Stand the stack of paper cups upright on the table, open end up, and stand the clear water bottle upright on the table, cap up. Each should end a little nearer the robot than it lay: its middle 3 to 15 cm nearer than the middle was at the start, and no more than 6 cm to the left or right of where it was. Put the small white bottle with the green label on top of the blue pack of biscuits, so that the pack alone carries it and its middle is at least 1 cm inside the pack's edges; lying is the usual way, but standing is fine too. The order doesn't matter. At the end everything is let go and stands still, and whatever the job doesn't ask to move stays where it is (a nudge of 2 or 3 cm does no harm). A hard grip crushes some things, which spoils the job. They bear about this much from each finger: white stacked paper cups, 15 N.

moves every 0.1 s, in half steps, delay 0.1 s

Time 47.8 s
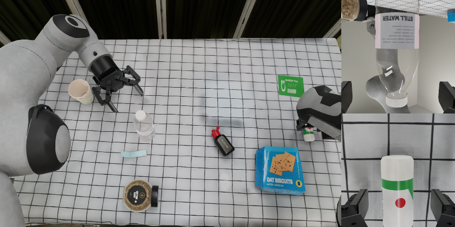C570 R622707311499600498400499505062e574568239 L469670320559514420581500559085e426602275

R506516506
R505512503
R504506500
hold
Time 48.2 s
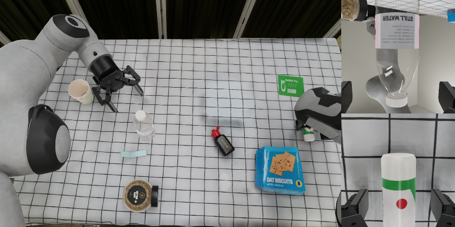C570 R623709311500600500400500505062e574569240 L469670320559514420581500559085e426602275

R501496503
R501496503
R499496502
hold
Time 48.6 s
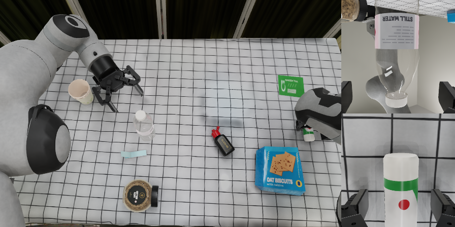C570 R623709311500600500400500504062e575569240 L469670321559514420581500559085e426602275

hold
hold
R498498499498500499460
R498498499498500499460
R498498499498500499460
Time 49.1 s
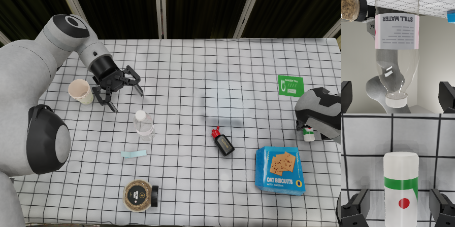C570 R623709311500600500400500504054e574569240 L469670321559514420581500559085e426602275

R498498499498500499460
R498498499498500499460
R498498499498500499469
R498498499498500499469
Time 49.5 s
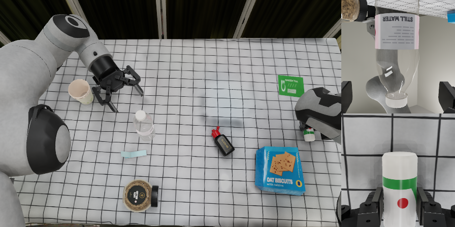C570 R623709312500600500400500504031e574569240 L469670321559514420581500559085e426602275

R499498497498500499469
hold
R502498497
R502498497
